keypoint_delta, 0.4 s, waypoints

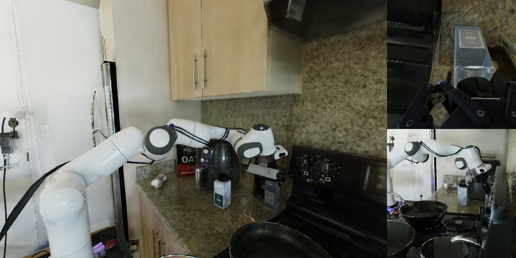R 405 403 811, 33 90 30, -67 0 74, 73. Camera 530, 0 14 99, 100 2 0

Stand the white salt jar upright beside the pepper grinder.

R472477473508502489486501511
